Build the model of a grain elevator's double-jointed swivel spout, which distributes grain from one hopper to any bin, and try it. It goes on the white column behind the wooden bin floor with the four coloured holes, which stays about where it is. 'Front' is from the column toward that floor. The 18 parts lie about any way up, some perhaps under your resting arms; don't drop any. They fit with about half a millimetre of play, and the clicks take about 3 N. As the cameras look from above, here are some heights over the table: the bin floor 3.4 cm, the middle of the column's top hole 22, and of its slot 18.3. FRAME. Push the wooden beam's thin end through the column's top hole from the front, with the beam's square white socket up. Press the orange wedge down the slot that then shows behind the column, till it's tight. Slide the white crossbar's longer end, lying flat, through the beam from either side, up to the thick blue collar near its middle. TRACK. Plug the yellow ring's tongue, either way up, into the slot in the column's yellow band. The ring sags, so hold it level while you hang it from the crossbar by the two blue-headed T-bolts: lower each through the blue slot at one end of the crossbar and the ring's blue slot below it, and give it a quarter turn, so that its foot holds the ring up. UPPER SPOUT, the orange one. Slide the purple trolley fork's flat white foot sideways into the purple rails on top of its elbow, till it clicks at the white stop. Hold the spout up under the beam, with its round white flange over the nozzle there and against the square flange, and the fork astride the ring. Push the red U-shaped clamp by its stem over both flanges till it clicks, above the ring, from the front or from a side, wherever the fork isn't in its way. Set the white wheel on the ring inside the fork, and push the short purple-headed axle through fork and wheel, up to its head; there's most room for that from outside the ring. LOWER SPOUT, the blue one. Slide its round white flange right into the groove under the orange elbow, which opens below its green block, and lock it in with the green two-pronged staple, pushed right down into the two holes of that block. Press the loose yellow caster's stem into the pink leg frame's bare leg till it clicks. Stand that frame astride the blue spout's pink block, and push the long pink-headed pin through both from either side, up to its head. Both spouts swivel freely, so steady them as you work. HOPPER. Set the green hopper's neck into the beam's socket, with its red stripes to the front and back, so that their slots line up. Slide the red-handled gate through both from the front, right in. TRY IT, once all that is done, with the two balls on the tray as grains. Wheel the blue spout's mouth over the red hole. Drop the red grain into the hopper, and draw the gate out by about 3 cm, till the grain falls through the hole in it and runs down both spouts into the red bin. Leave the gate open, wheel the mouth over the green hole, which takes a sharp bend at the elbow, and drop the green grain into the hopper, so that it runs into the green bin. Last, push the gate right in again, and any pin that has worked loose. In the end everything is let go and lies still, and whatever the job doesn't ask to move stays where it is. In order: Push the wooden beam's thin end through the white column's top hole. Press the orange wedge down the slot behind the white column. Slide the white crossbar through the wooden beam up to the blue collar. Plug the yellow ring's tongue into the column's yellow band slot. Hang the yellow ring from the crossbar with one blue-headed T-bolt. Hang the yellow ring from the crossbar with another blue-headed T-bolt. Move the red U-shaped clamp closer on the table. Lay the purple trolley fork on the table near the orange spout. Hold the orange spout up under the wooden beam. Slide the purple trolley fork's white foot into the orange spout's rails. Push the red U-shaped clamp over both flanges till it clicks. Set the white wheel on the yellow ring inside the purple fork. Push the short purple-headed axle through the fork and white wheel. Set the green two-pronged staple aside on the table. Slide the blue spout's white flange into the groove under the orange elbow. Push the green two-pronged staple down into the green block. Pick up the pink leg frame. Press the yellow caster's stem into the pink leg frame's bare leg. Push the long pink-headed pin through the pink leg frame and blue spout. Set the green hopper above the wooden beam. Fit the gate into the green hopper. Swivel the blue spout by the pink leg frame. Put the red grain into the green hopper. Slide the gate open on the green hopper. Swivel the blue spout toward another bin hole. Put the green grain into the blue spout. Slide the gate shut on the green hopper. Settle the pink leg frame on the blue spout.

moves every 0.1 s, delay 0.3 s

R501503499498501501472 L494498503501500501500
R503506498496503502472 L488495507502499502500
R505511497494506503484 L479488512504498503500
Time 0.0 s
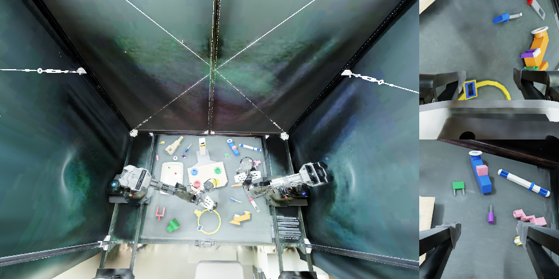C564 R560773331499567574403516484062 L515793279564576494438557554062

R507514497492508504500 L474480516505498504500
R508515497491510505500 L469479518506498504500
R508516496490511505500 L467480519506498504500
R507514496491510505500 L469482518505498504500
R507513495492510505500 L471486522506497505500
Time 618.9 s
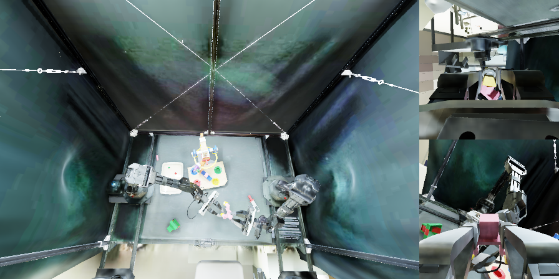C564 R532755260403482518475549417019 L526771264575532442438502422016

R499502502 L497501502
R499502502 L497503503
R499503502 L496504505
R499503502 L496508507
R499504502 L495509507
R499504501 L495510507
R499504500 L495510507
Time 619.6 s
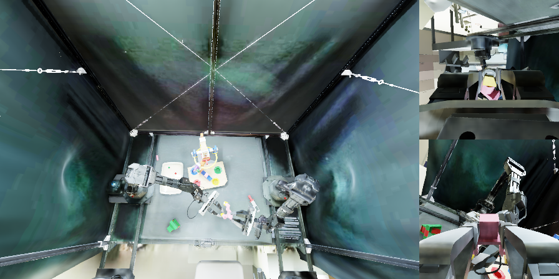C564 R532754260404481519474549417019 L526771264575531441438503422016

R499504500 L496510506
R500504499 L496510505
R500503499 L496510504
R500502499 L496509504
R500502499 L496510504
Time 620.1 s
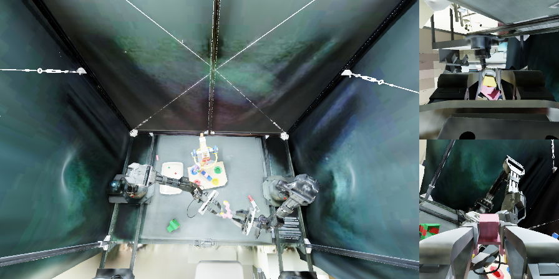C564 R532754261404481519474549417019 L525771265575530441438503422016

R500502498 L497508504
R501501497 L498507503
R501499497 L499506503
R501498498 L499506502
R501498498 L499506501
R501499498 L499504501
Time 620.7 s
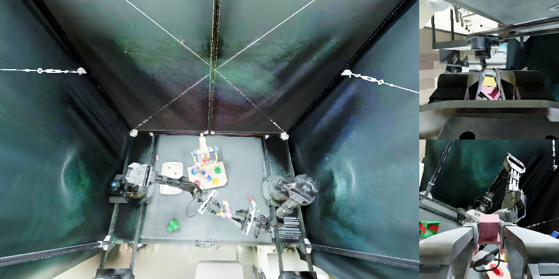C564 R532755262404483520474550417019 L524772265575530441438503422016

R500499498 L500504502
R500498498 L500504502
R501498498 L500504501
R501499498 L500504502
R501498498 L500504501
R500498498 L500504501
R501499499 L500504501
R501499499 L500503502
L500503501
L501501500500500500514
L501499500500500500510
L502499501500500500507
L503495501
R498501502 L504493501
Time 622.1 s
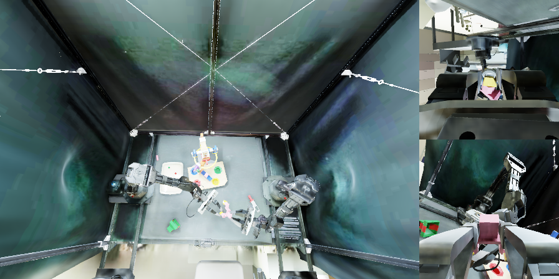C564 R532755261404483520474550417019 L524773265575530441437503422022

R499500502 L504494502
R499501502 L505493502
R499501502 L504493502
L504493502
L504494502
L504493501
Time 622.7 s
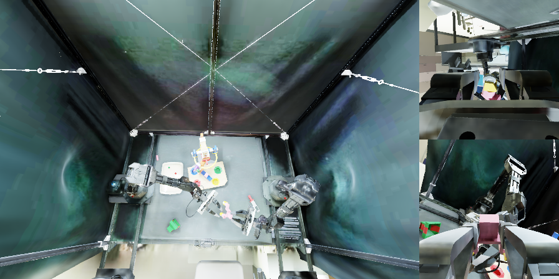C564 R532755261404482519474550417019 L524774265574532440436503423025

L503494501
L502495501
L501497501
L501497500
L500498500
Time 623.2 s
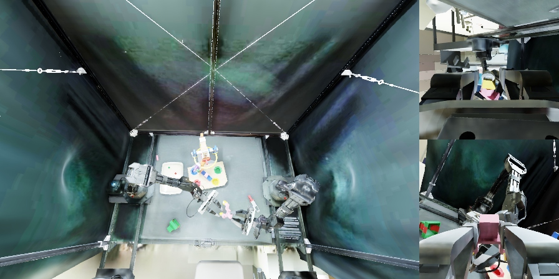C564 R532755261404482520474550417019 L524773265574531441437503422025

L500498500
hold
R502493499 L494497505
R504487498 L489495509
R509475499500501501490 L481494516500498502500
R512467497 L477496522499495505500
R515462496 L478501521499492508500
R516460498498500501490 L482504518499490510500
R514464499 L485507513499491509500
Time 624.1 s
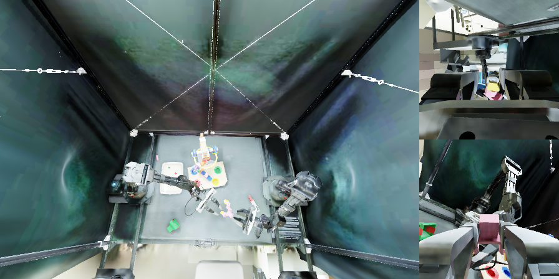C564 R533750262404482521473551418019 L521770268575531441438502422025

R514465505497501499490 L485510512499491510500
R514466511496502497490 L484511512499490511500
R513467514495502497490 L484511512499490511500
R505481521492503495490 L482510511499490510500
R498495530489504493490 L481512511499489510500
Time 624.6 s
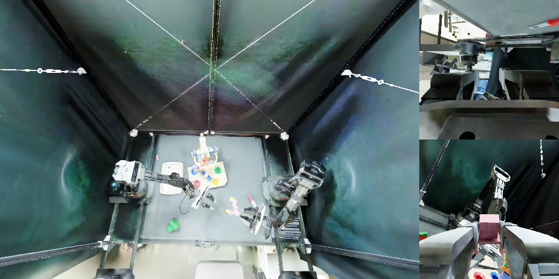C564 R540735264404483523471550419019 L515770276579539452451492413025

R494502533489505492490 L481512511499489510500
R491510535490507492490 L480512511498489510500
R490518532490507493490 L479513514498488510500
R490521530490506493490 L479513514499488510500
R489526529490507494490 L479514513499488509500
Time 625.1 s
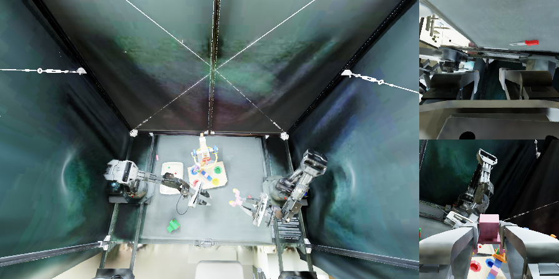C564 R541729276405495531470541414019 L509773282580548465469483407025

R488528528490507495490 L479513514499489508500
R487531527491507495490 L478514514499488509500
R490523517495505496490 L483513510499492507500
R491524517494505497490 L482512510500492506500
R492528520492506497490 L479514513499490507500
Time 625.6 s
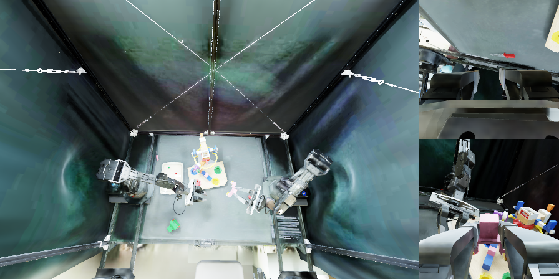C564 R537739291410509542461526412019 L500775290580557480492476403025

R491532527491508496490 L477515515499488508500
R488535526492508496490 L476515516499488508500
R486537523493507497490 L474515516499487508500
R485538520493506497490 L474515517499487507500
R490527512497503497490 L481513510500492505500
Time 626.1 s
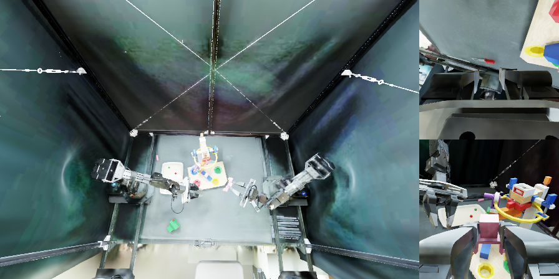C564 R533749301416519550452514414019 L493777296577563491510474404025

R490528511497503497490 L482514512501492505500
R488533511496503498490 L480514515501491506500
R487539514495504497490 L477515518500489506500
R491529511497503497490 L482514513500492505500
R493526509498502497490 L479516518500489506500
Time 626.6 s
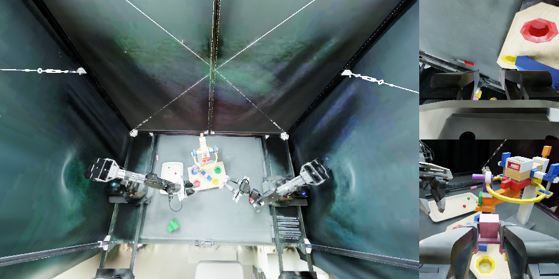C564 R528760307420525554446507416019 L485779302575566501527472408025

R494527510497502498490 L474517526500484507500
R496521508498501497490 L478516521500487507500
R499513504 L478516523500486507500
R500506500 L475518528499483507500
R501505499 L479516523500487506500
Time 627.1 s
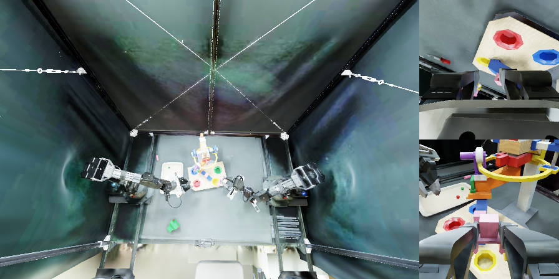C564 R525772312423530557441502419019 L477781309570570514545471415025

R501504500 L478516526500486507500
R501505500 L475517530499483508500
R501503500 L480515524500486507500
R500502500 L478516525499485507500
L475518528499483508500
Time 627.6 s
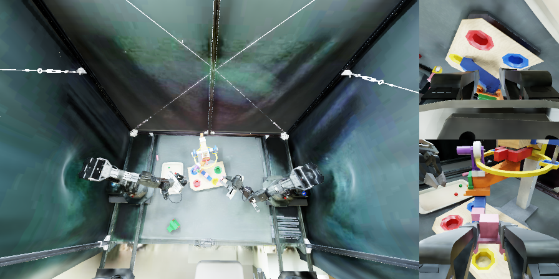C564 R524773313423531556441502419019 L470784318562574526563472428025

L470519534498479509500
L467520535498478510500
L466521531497478511500
L464521529497478511500
L463520526497478511500
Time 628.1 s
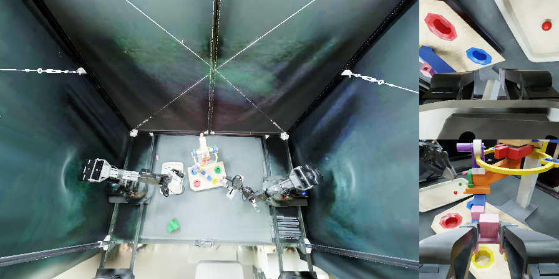C564 R525774313424531556441503419019 L461787330549579538582475448025

L462519524497478511500
L462518521496479511500
L461517519496479511500
L461516516495478510500
L463515512495480510500
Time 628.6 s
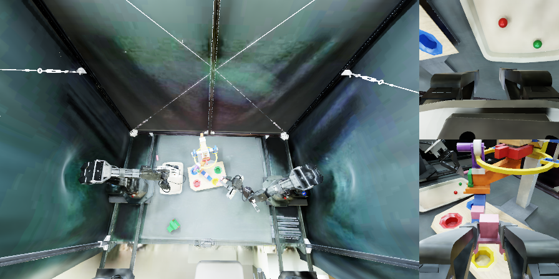C564 R525774313424531556441503419019 L446792342523586546597483483025

L473511508497486508500
L476510505497489507500
L479509504497490507500
L479509504497490507500
L482508503498491506500
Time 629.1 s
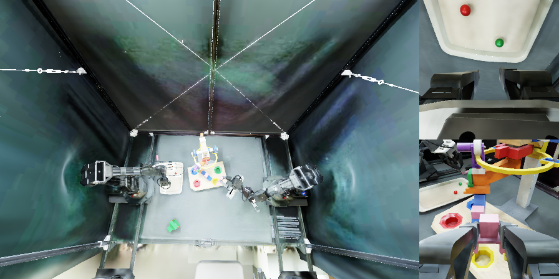C564 R525774313424531556441503419019 L435795346506590544599490508025

L485507502498493506500
L489506502499496505500
L490506502499497505500
L490506501499496505500
L488506501498495505500
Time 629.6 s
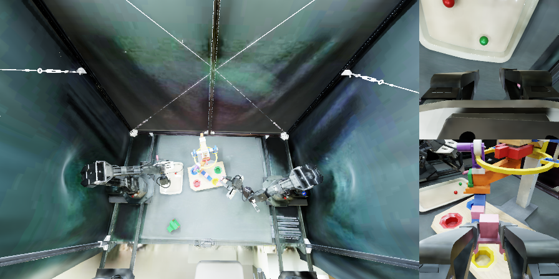C564 R525774313424531556441503419019 L429796347497591541598495520025

L488507501498496505500
L489506501498496505500
L491506501499497505500
L493505501499499504500
L494505501499500504500
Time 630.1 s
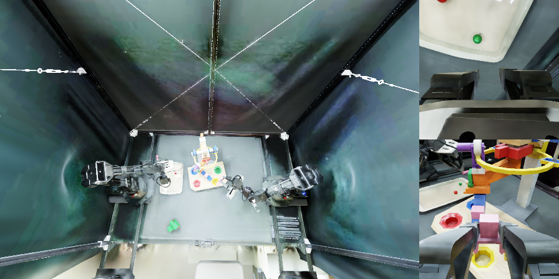C564 R525774313424531556441503419019 L426797347492592539596497527025

L495505501500500503500
L495505501500500503500
L495505500500500504500
L495504500500500503500
L497503500
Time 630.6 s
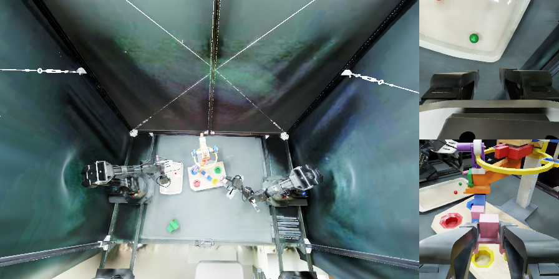C564 R525774313424531556441503419019 L425797347491592538596498528025

L498502500
L498502499
L498501499
L498501500
hold
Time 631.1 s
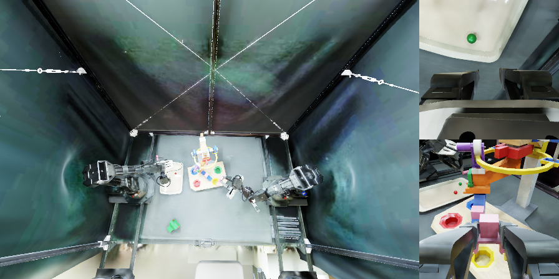C564 R525774313424531556441503419019 L425798347489592539596500528025

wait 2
L496501503499500500508
L492502507499500500508
L485504512499500500505
L481504516
L478505517
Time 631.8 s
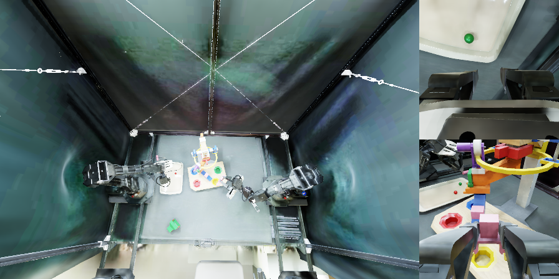C564 R525774313424531556441503419019 L424799348488592538596501528030

L478505516
L481506514
L488503509
L493505507
L496507506
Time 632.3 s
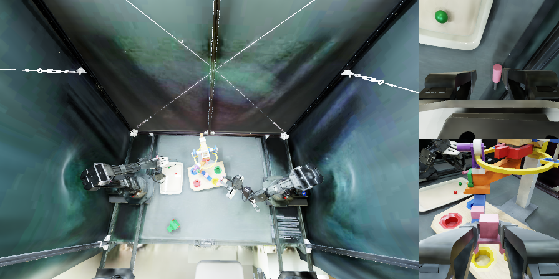C564 R525774313424531556441503419019 L415801354488592537596501528033

L496509506
L496508505
L496506504
L498507503
L498508503
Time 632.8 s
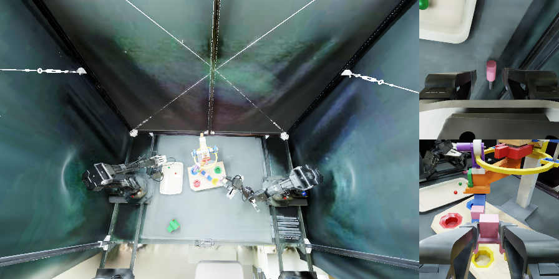C564 R525774313424531556441503419019 L411804357488592538596501528033

L499508502
L499506502
L499503500
hold
hold
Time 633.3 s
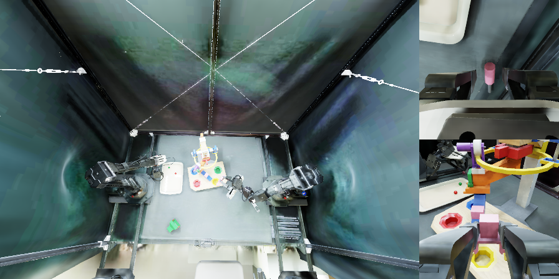C564 R525774313424531556441503419019 L410807359488592538596501528033

hold
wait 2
L500500500500500500467
L500500501501500500467
L501500501501501500480
L500500500500501500487
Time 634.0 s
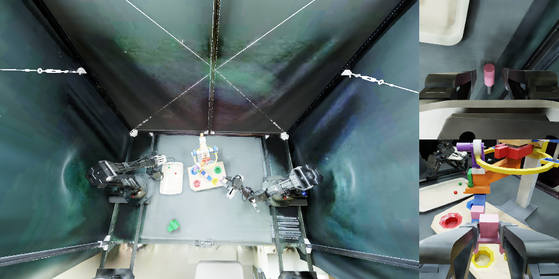C564 R525774313424531556441503419019 L410808359488592538596501528026

L500500499500501500487
L500500499500500500487
hold
hold
hold
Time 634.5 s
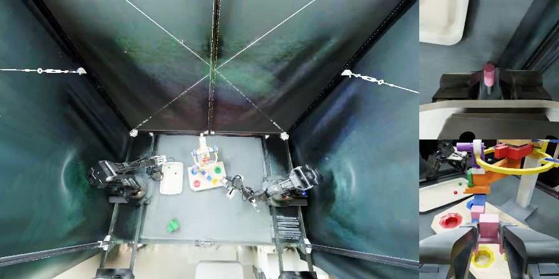C564 R525774313424531556441503419019 L410808359489592538596500528013

hold
R495500501 L500494500
R490500501500501501490 L500488501
R479499503 L505478501501501500490
R470496504 L512470502502503498490
R465496508 L527472499504508496490
R462496511 L538479497505511494490
R469496509 L536486496504511495490
R473496510 L537488495505511494490
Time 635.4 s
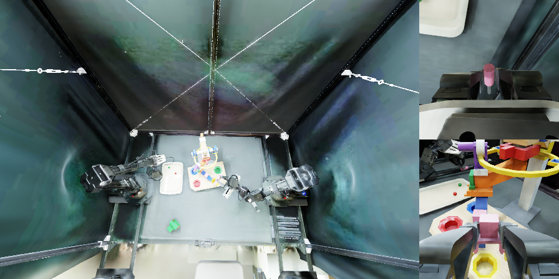C564 R518775315424531557441504420019 L411801358489591539597501526013

R475496510 L540489492505512493490
R476495512500501502490 L543490489505513492490
R480495510 L543490486504513492490
R483494508 L543490483504513491490
R485494506 L542490482503514492490
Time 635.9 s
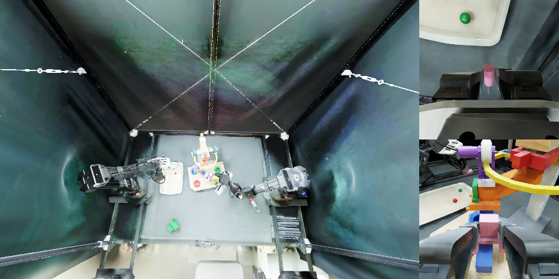C564 R507777320425532558440504420019 L424797354502589545599493510013

R489494504 L541490478502514492490
R492493502 L540490476502514492490
R494493500 L539491473502513492490
R495492500 L537490471501513491490
R497494500 L534491469500514492490
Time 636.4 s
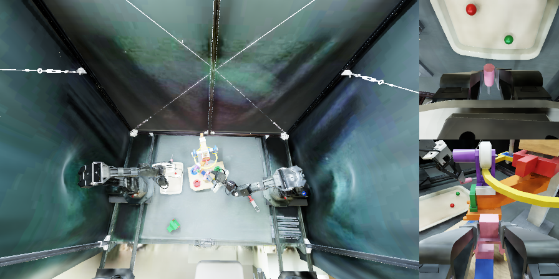C564 R503777323425532558440504420019 L440795346520586546598482491013

R498495499 L534491468499514492490
R499497500 L532490465499513492490
R499497500 L530490463499513492490
L528491462499513492490
L526490460498513492490
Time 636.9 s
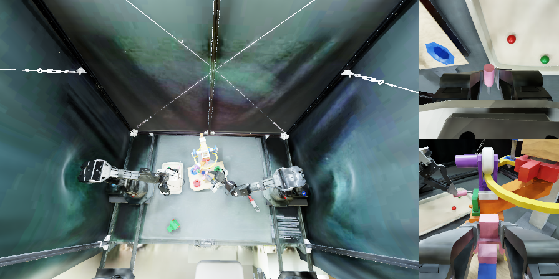C564 R501776323425531558440503420019 L452793333537583541592472472013

L523491459497513493490
L521491460497513494490
L516493473498509495490
L513493476498507496490
L511493477498506496490
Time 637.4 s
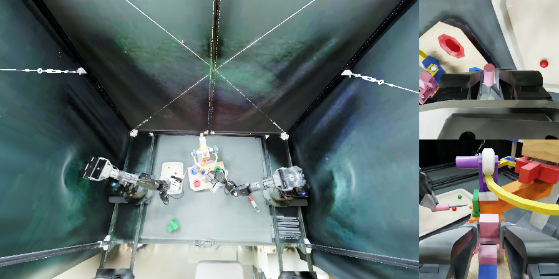C564 R501776323425531558440503420019 L460791317551580530583463457013

L511493476498507496490
L511493479498506496490
L510494483498505497490
L509494485498504497490
L508494487499503498490
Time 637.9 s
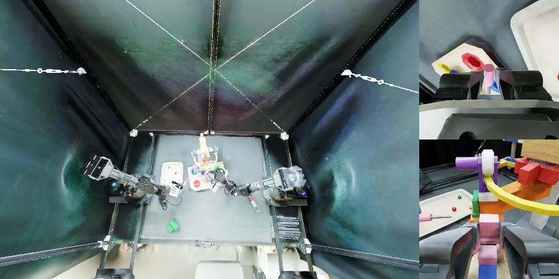C564 R501776323425531558440503420019 L463790308557579523576459450013

L507494488499503498490
L507494489498503498490
L507494489498502497490
L507494488498503497490
L507494490499502498490
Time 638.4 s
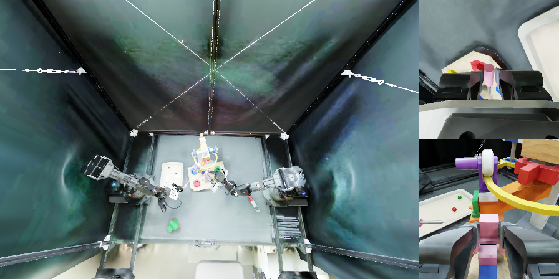C564 R501776323425531558440503420019 L464790304559578519573457447013

L506495493
L506495495
L506495496
L507495496
L506495497
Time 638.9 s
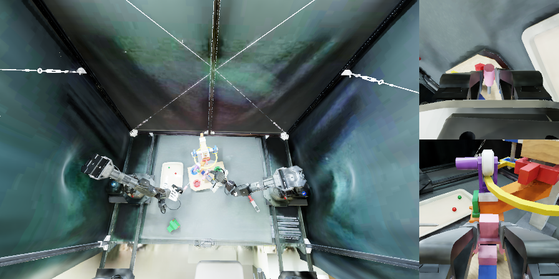C564 R501775323425531558440503420019 L464790302560578517572456446013

L505496497
L503498497
L501499498
hold
hold
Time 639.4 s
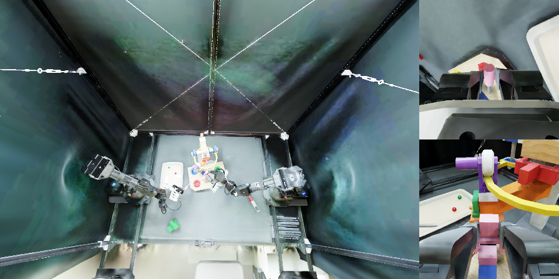C564 R501775323425531558440503420019 L466789301561577517571455446013

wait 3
R500501500499499499490
hold
hold
R500502502
R500504502
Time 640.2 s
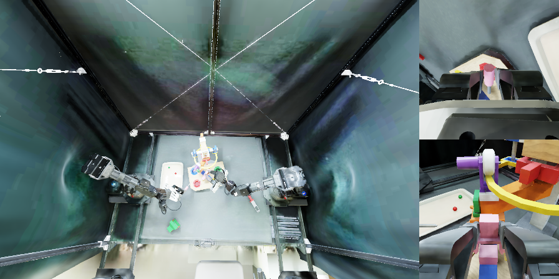C564 R501776322424531557440502420019 L466788301561577517571455446013

R500505500
R500508500
R500509500
R501511500
R501511501
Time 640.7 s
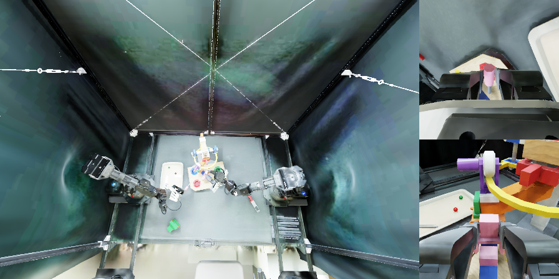C564 R501775323424531557441502420019 L466788301561577517571455446013

R501512501
R502514501
R502513501
R502514500
R502514500
